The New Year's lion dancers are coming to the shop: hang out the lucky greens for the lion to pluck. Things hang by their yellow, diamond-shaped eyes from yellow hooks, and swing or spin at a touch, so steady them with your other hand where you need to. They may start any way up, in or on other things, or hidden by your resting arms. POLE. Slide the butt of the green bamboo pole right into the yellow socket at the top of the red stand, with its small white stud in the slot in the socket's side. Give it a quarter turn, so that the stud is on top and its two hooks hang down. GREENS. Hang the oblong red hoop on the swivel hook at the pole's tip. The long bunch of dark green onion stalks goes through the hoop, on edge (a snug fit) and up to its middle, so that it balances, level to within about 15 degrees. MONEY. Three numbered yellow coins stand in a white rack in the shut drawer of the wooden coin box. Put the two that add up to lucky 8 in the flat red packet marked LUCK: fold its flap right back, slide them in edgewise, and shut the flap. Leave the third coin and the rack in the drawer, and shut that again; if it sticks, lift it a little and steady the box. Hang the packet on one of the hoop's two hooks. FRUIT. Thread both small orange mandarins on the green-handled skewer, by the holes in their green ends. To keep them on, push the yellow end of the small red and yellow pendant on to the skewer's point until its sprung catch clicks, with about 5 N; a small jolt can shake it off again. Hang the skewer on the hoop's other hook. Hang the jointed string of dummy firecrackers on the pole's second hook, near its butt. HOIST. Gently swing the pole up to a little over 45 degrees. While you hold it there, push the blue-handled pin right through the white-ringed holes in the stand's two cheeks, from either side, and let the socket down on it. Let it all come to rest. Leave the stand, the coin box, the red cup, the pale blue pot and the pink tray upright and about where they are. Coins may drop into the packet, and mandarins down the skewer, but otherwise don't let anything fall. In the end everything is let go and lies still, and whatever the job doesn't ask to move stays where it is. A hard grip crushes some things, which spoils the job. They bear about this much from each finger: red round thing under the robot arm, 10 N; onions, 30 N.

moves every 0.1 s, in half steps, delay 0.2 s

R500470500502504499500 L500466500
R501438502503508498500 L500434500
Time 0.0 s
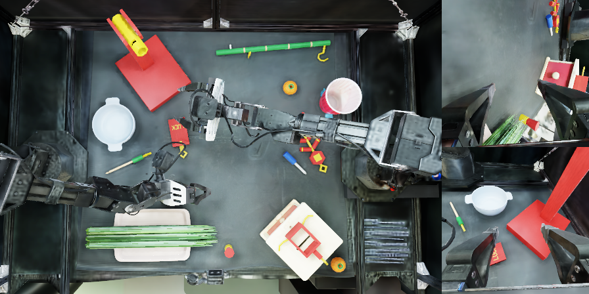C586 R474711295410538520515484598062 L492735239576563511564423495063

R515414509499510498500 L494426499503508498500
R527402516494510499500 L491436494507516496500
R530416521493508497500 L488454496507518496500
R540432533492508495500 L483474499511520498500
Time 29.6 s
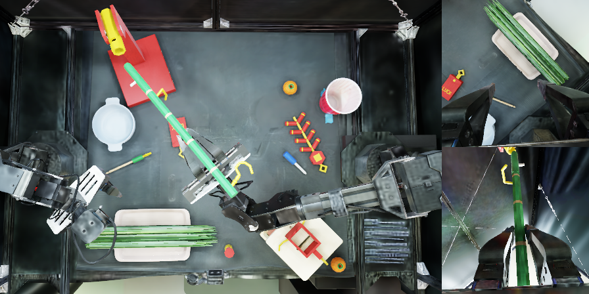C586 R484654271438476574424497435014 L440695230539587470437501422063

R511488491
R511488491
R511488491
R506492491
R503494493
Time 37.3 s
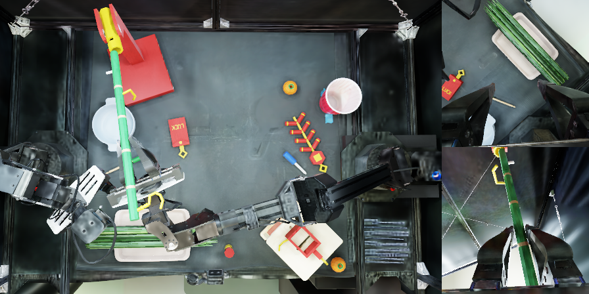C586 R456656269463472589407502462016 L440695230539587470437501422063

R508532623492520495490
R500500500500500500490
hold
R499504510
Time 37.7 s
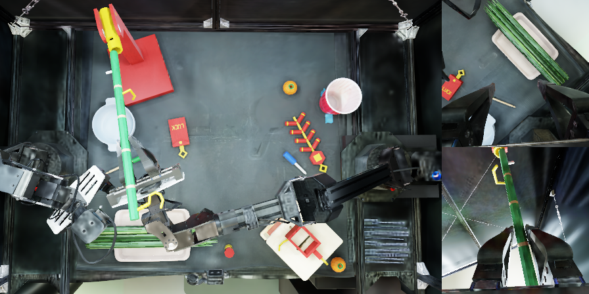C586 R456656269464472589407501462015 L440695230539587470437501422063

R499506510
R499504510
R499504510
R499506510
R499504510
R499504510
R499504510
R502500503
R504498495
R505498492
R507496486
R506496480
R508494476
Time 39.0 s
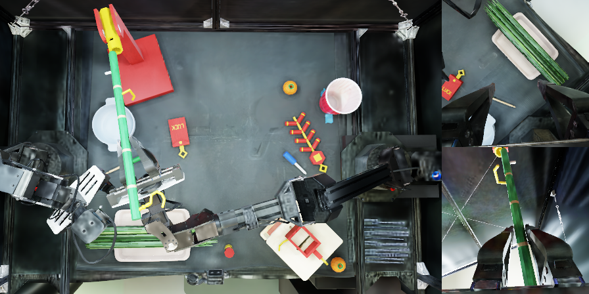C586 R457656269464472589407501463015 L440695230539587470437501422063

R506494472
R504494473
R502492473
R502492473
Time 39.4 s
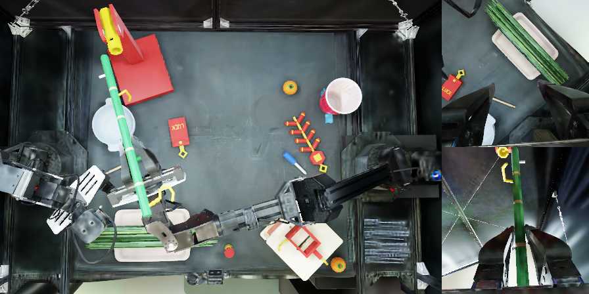C586 R458656269465473590407502464013 L440695230539587470437501422063

R502492473
R502492473
R501492476
R501494480
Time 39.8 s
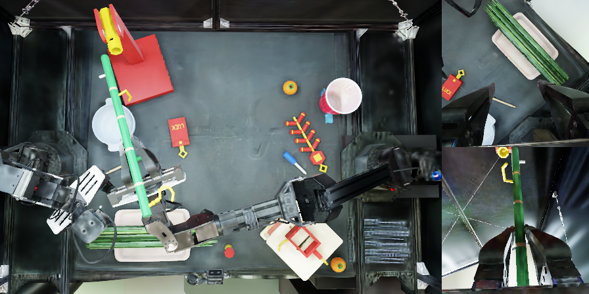C586 R458656269465473590407502464013 L440695230539587470437501422063

R501498490
hold
hold
hold
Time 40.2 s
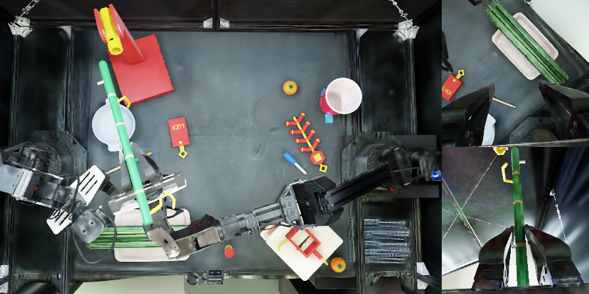C586 R458655266464472589407501463013 L440695230539587470437501422063

R523500507500496500490
R546500509500490500490
R566486510500488500490 L492502529500498500460
R573478510500488500490 L486506559500496500460
R554486506500490500490 L487506561500494500460
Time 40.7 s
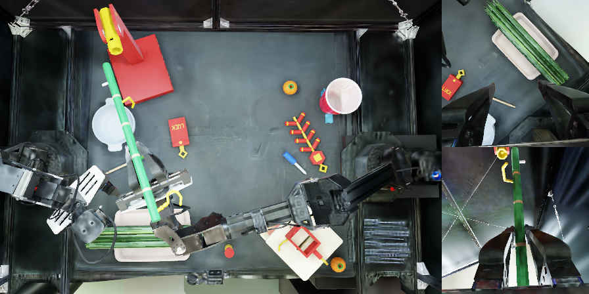C586 R464656267459472587409502458013 L439695232539587469436502423039

R547490503500490500490 L483510566498492501471
R547494503502490499490 L478514566497496499485
R553492504501490502490 L477514579497492499500
R537494502501492502490 L482512554497492502500
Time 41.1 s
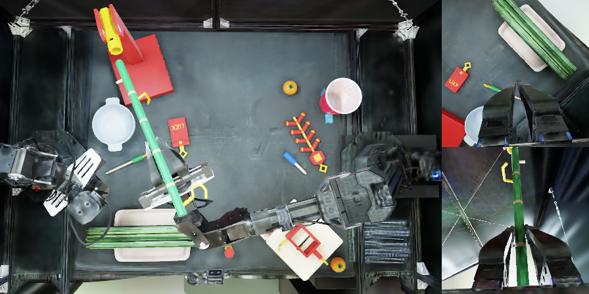C586 R472655268454472584412503453013 L436696245541586471437503422000

R536496501500492500490 L482512550497492502500
R542496502500492500490 L479516556496496500500
R549496502500490500490 L478518576496492500500
R535498503500492500490 L484516553496492500500
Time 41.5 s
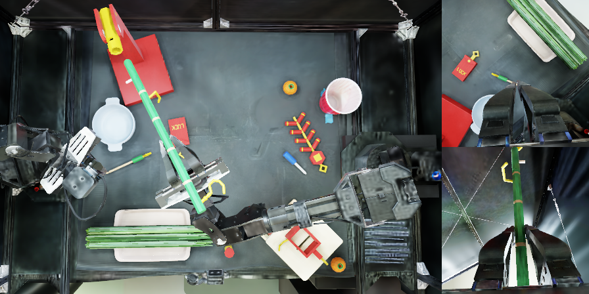C586 R479654269451471582414503449013 L434697256542586472439504421000

R535498503500492500490 L485516550494492502500
R540502503500492500490 L482520554494496502500
R548500505500490500490 L478524573494492502500
R536502501502492499490 L485518550496492500500
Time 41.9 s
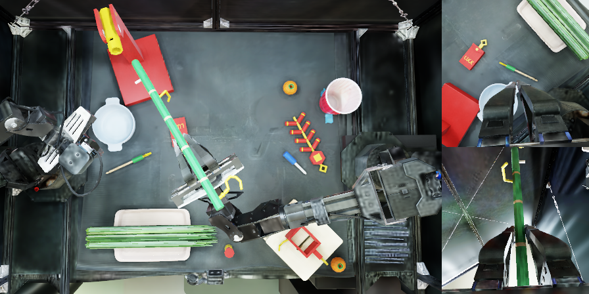C586 R484653270447471580416503446013 L431700265543586473441504419000

R533504500501492497490 L486516549494494499500
R537506502501492497490 L486518556496496498500
R545504504500492500490 L481522574496492498500
R533506503500494500490 L486514552496492498500
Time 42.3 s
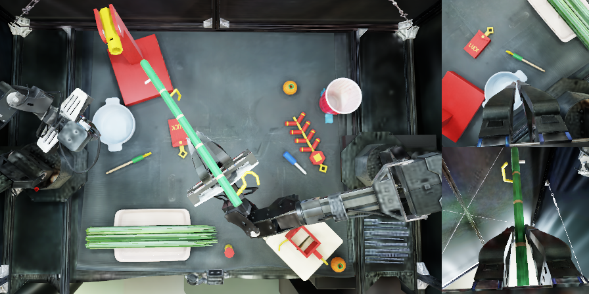C586 R490653271443470577419504442013 L428703276544586473443502418000

R516506499 L489516550496492498500
R508510497 L488522560497494495500
R503510498 L485528574497492495500
R503510498 L488518552498492497500
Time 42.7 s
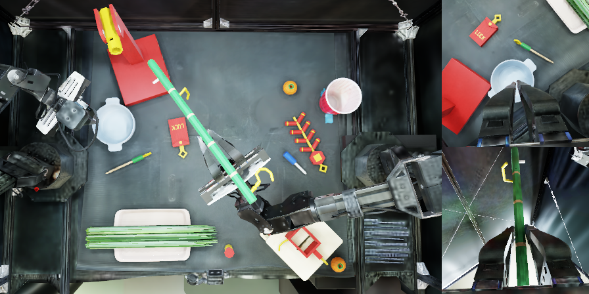C586 R494652271442470576420503440013 L426707286545585472446501416000

R503508498 L491522549498492497500
R503506498 L491530556500494496500
R503504501 L488540567498492494500
L490526547498492497500
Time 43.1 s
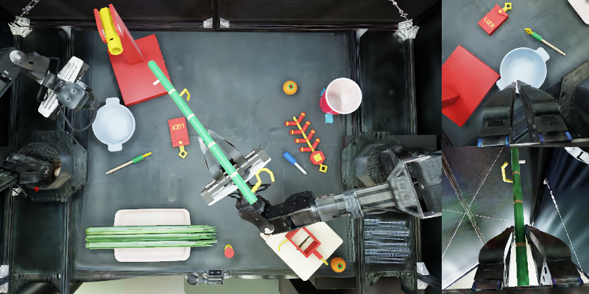C586 R494653271441470575421504439013 L424713296547584473449501414000

L491532541498492497500
L493542545500492496500
L492552555498490494500
L493534538500492496500
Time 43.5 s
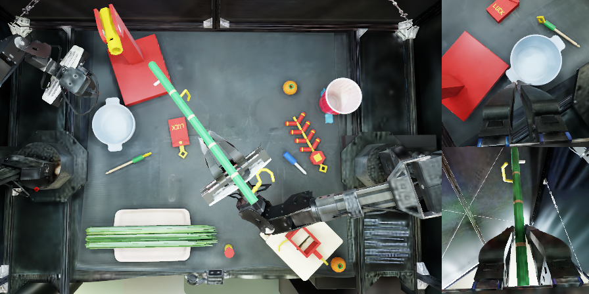C586 R494653271441470575421504439013 L422720304549583474452500412000

L497540528500492496500
L500556526500492496500
L499562524500492496500
L502558511498492497500
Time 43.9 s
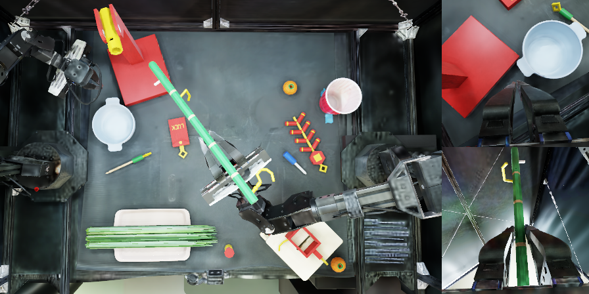C586 R494653271441470575421504439013 L422731312552582476456501410000

L505548497496494498500
L506534491
L507528488
L509524487
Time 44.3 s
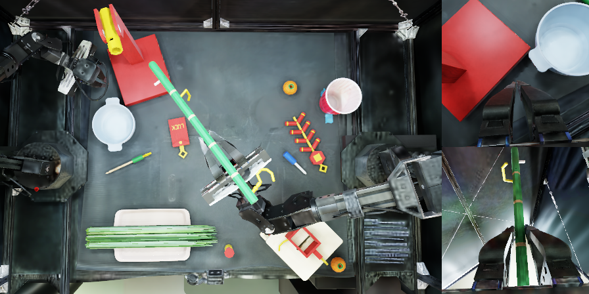C586 R494653271441470575421504439013 L422739313553582477459501409000

L509520487
L506510487
L505508485
L506510487
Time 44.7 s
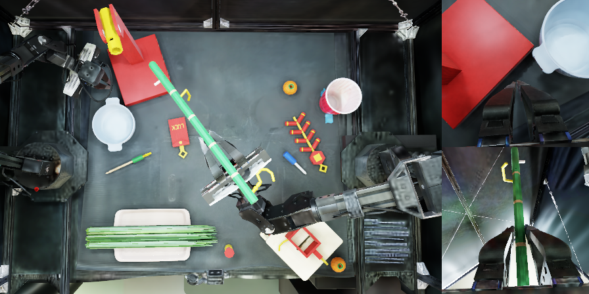C586 R494653271441470575421504439013 L423743313553582477459501409000

L506514487
L506514487
L505510485
L503504486
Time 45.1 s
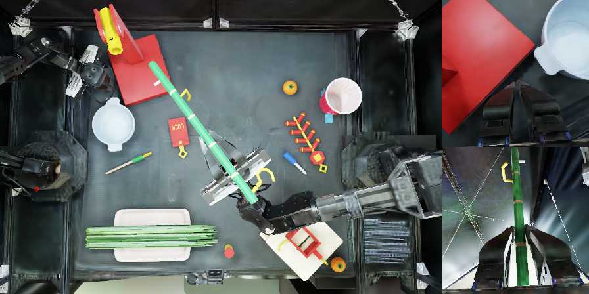C586 R494653271441470575421504439013 L424745313553582477459501409000

L502500489
L501498487
L501498487
L500496488
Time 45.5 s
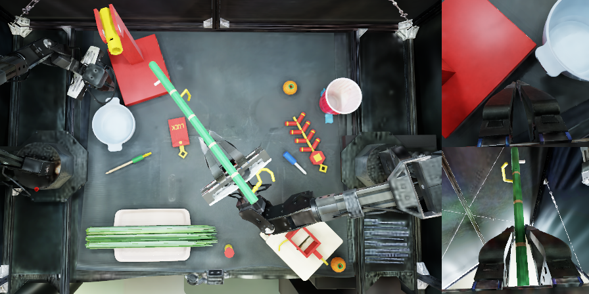C586 R494653271441470575421504439013 L424746313553581477459501409000

L502496492
L501496494
L501496497
hold
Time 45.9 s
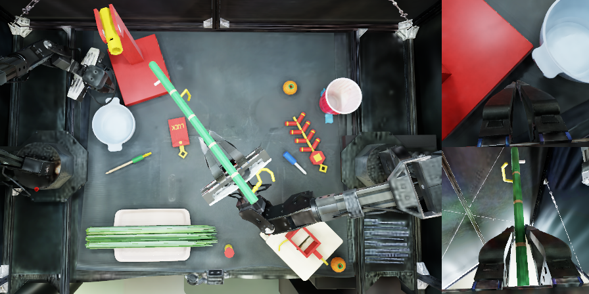C586 R494653271441470575421504439013 L424746311554581476459500409000

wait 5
L507500500
L514500503
L521500503
L521500508
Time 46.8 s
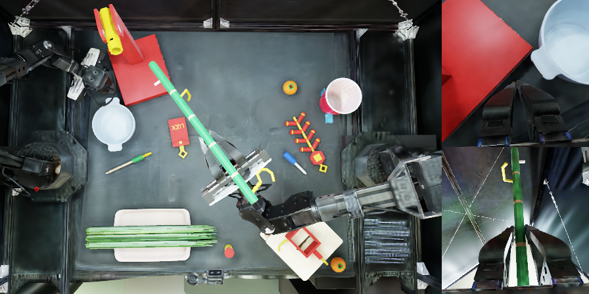C586 R494653271441470575421504439013 L425746311554581476458500409000

L520500506
L519500507
L519500504
L524500501
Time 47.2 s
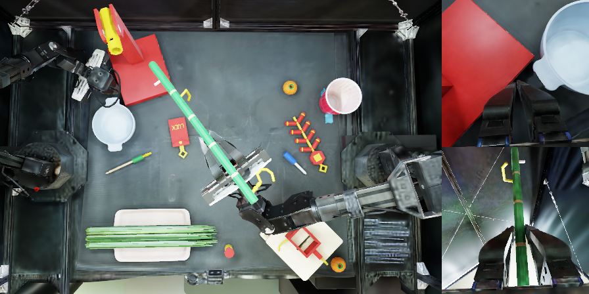C586 R494653271441470575421504439013 L428746310554581475458500409000

L529500498
L534500497
L539498494
L542496492
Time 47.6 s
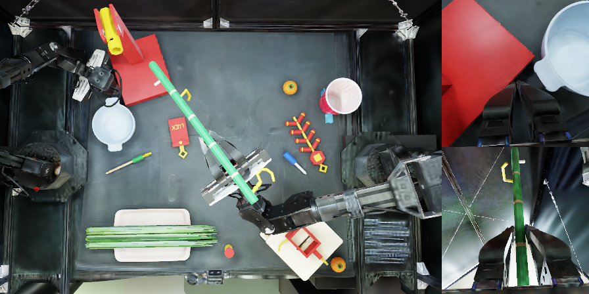C586 R494653271441470575421504439013 L428746310553581476459500409000

L536496493
L537496491
L538496492
L537498491
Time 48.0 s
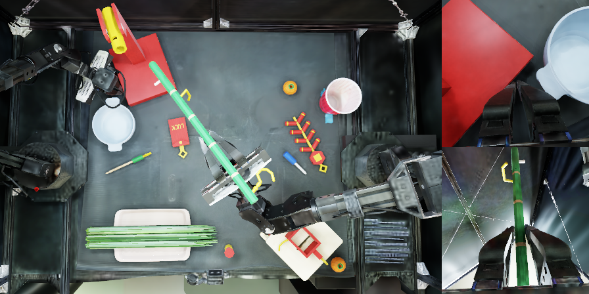C586 R494653271441470575421504439013 L430746310553582477460500408000

L537496491
L538496490
L535496492
L531496492
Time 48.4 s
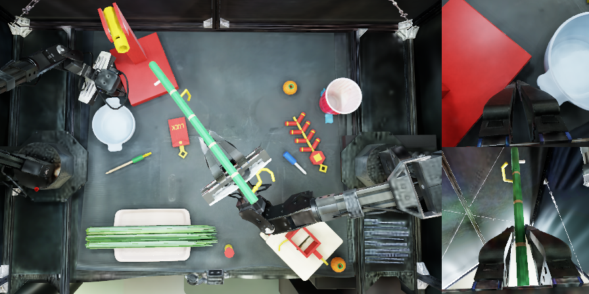C586 R494653271441470575421504439013 L432746309553582477460500408000

L527496494
L524496497
L524496497
L524496497
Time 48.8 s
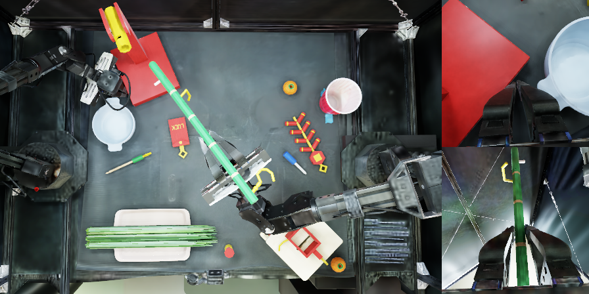C586 R494653271441470575421504439013 L433746309553582477460500409000

L524496497
L524496497
L524496497
L524496497
L524496497
L524496497
L524496497
L524496497
L530496495
L537496495
L542496495
L542496495
L541496497
L542494499
L542494502
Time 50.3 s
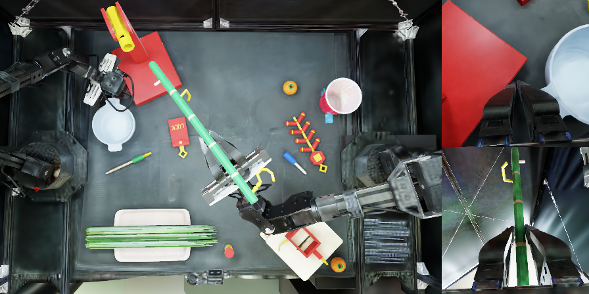C586 R494653271441470575421504439013 L436746307553582476460499409000

L543494501
L544494505
L544494505
L536494508
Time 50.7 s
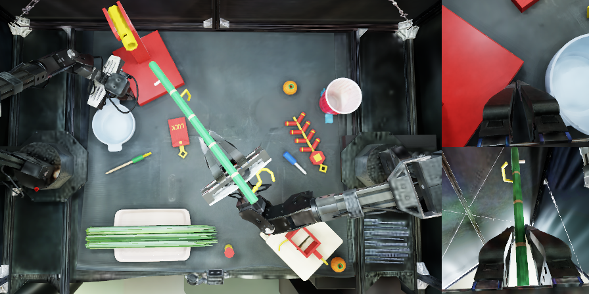C586 R494653271441470575421504439013 L439746306552582475459498409000

L530494509
L526496512
L525496510
L525496510
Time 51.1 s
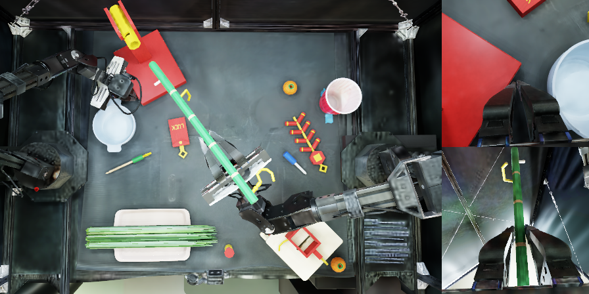C586 R494653271441470575421504439013 L440746306552581475459499409000

L525496510
L525496510
L525496510
L525496510
L525496510
L525496510
L525496510
L525496510
L525496510
L525496510
L530496514
L533496519
L537494524
L538494526
L536494530505498497500
L534494531505496497500
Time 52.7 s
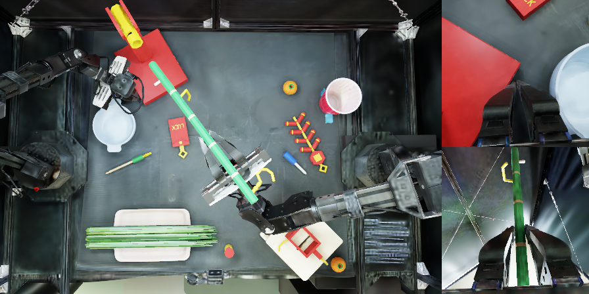C586 R494653271441470575421504439013 L442746306552581473457498410000

L528494529505496497500
L527496528505496497500
L526494529507494496500
L527494530507494496500
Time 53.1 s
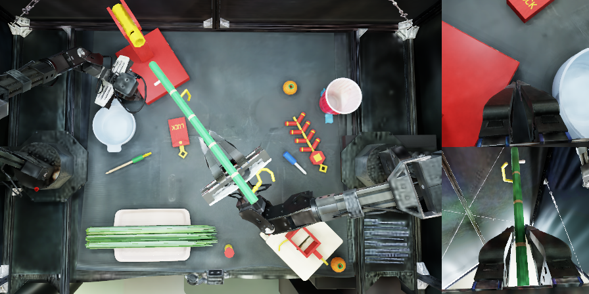C586 R494653271441470575421504439013 L443746306551581472456497410000

L527494530507494496500
L527494530507494496500
L526494529507494496500
L526494529507494496500
L527494530507494496500
L527494530507494496500
L526494529507494496500
L526494529507494496500
L527494530507494496500
L518496521505496497500
L510498512503496498500
L502496506502498499500
L494496499500500500500
L489474505
L485454507
L480436517502492496500
L481428529502486492500
L487436539503474486540
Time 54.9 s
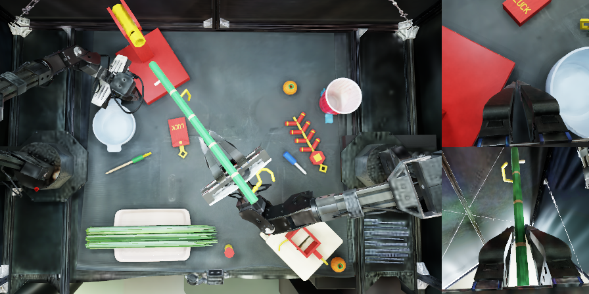C586 R494653271441470575421504439013 L441740305552581472456497410000

L492448543504466481540
L496460543505460478540
L496470538502458477527
L497478540502460477514
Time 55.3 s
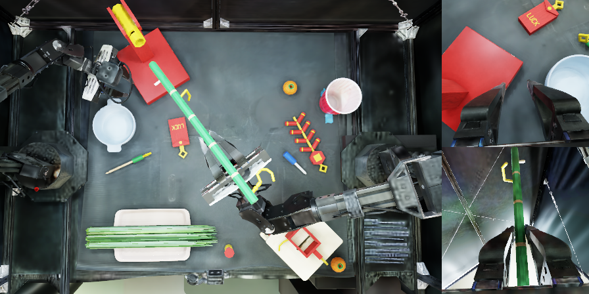C586 R494653271441470575421504439013 L440730311564575483471503404044

L494482539502460477505
L494486539502458477500
L494490539501458476500
L493494540501458476500
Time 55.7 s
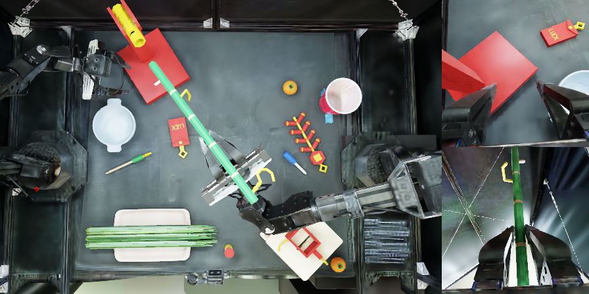C586 R494653271441470575421504439013 L440727316576565500494507400058

L493498540502458477500
L493504540500458478500
L492512539498458478500
L489518538497458476500
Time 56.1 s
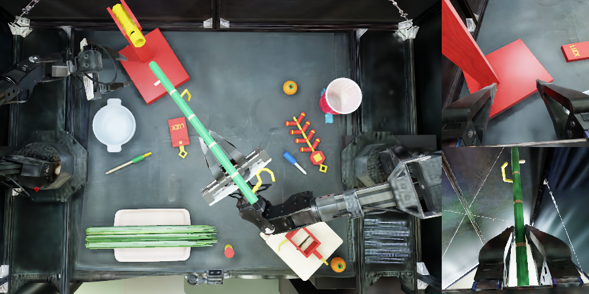C586 R494653271441470575421504439013 L440726322582553520518509402058

L489522538498458475500
L492528539498458475500
L495532541498458475500
L514534536496470483500
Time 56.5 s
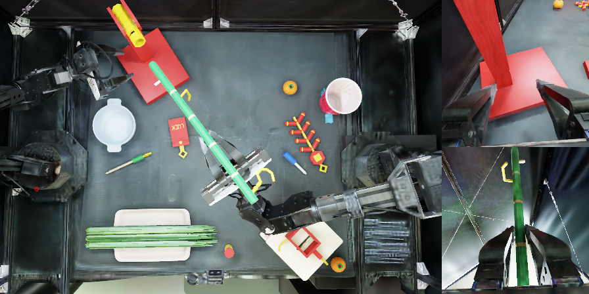C586 R494653271441470575421504439013 L439728329582540541542506409058

L528530532497482488500
L532526527498490494500
L529518527500494496500
L527512523
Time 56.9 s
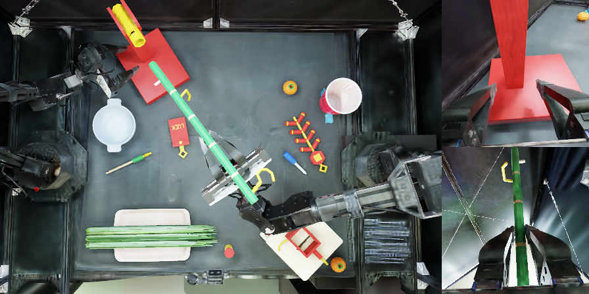C586 R494653271441470575421504439013 L442733334578535552555501416058

L523508521
L520508516
L513506513
L513506513
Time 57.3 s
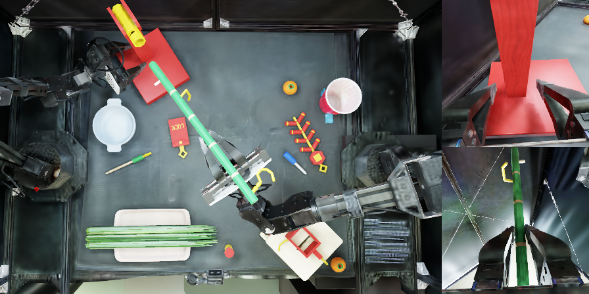C586 R494653271441470575421504439013 L446735336578534553556500417058

L513506513
L518508513
L515508512
L511504510
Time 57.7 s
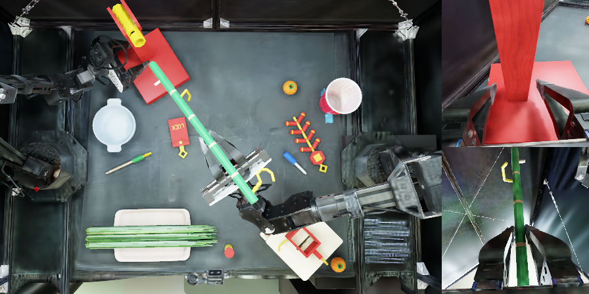C586 R494653271441470575421504439013 L448736338578534553556500417058

L505502508
L503504505
L505504504
L505502504
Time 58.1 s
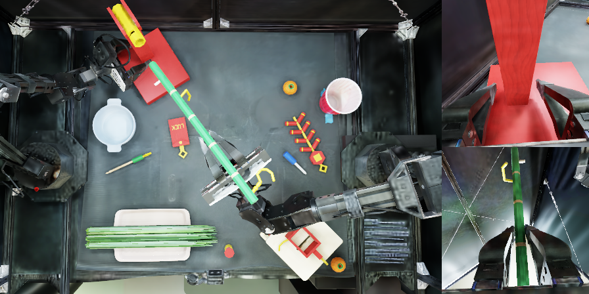C586 R494653271441470575421504439013 L448736338578534553556500417058

L502500503
hold
hold
hold
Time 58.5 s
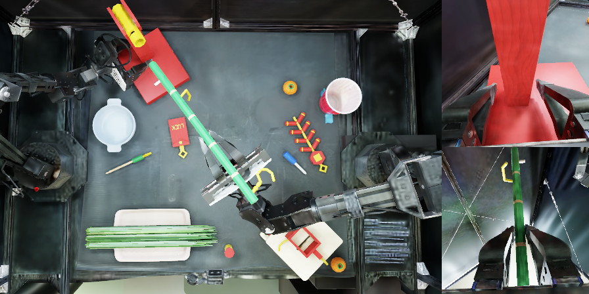C586 R494653271441470575421504439013 L449736339578534553556500417058

L500500500500500500460
L500500500500500500460
L500500500500500500460
L499500503500500500470
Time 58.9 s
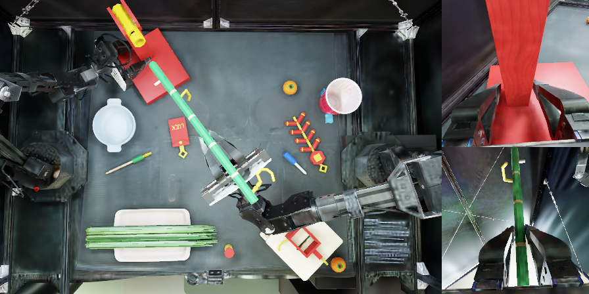C586 R494653271441470575421504439013 L449737339578534552555500417032

L499500503500500500470
L499500503500500500470
hold
hold
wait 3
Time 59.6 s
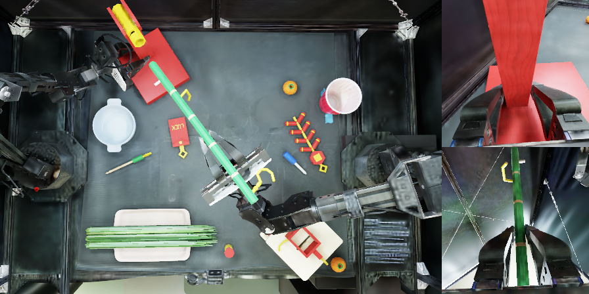C586 R494653271441470575421504439013 L449737339579534552555500417032

hold
L504498495
L508498490
L509498485
L510496482
L508496476500498500490
L507496470
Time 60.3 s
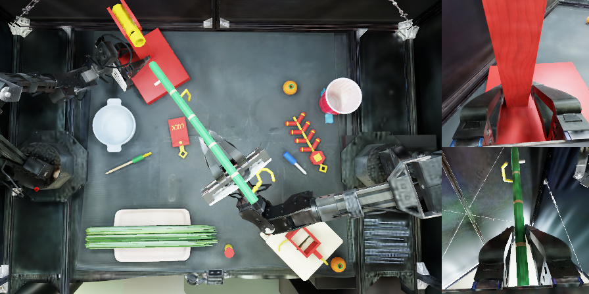C586 R494653271441470575421504439013 L449737339578534553556501417032

L505494466500500500490
L503494460
L502494458497502499490
L504492457499502498490
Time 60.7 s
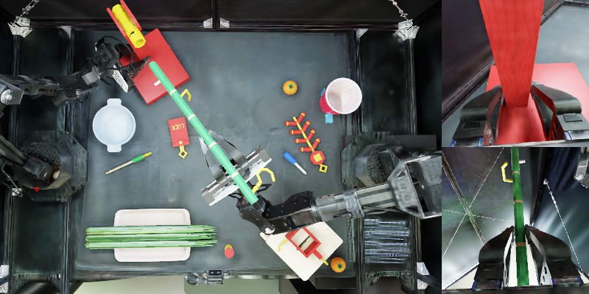C586 R494653271441470575421504439013 L449737338575534556559501420032

L504494455
L504494455499504498490
L507492460
L510494463499506498490
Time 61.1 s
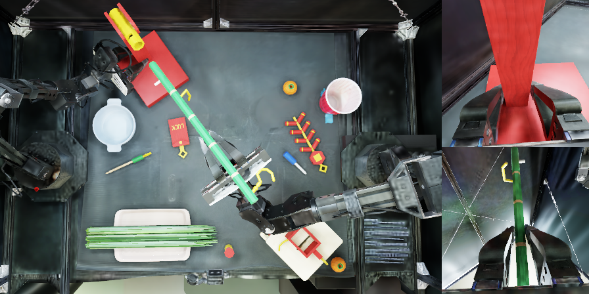C586 R494653271441470575421504439013 L447737336574534559562501422032

L513494465499508498490
L513494468499508498490
L514494467499508498490
L514494467500508500490
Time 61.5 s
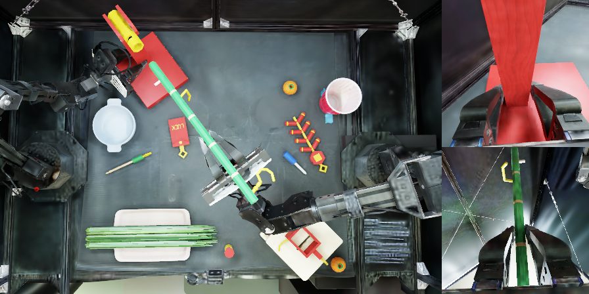C586 R494653271441470575421504439013 L447736335573534559563501422032

L513492468502508499490
L513494468501510497490
L514492470501510497490
L516494469499510498490
L514494470499510498490
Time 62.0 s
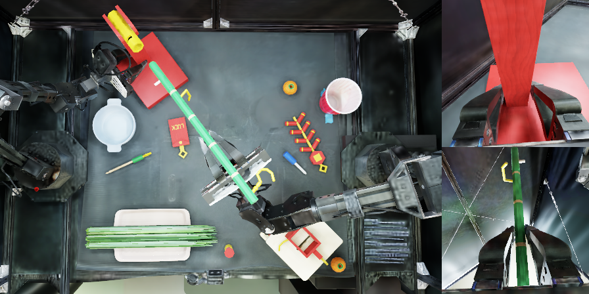C586 R494653271441470575421504439013 L447736335573534559563501422032

L514494470502510499490
L514494470502510499490
L514494470499508498490
L514494470499508498490
L514494470499510498490
L514494470502510499490
L516494469502510499490
L514494470499508498490
R493502507 L512494474499508498490
R484506515501502502490 L511496476500506500490
R484504512 L511496476502508499490
R482506516 L509496480500506500490
R481506515 L508496483
R481504515502500503490 L507496486
R483504514 L504498488500504500490
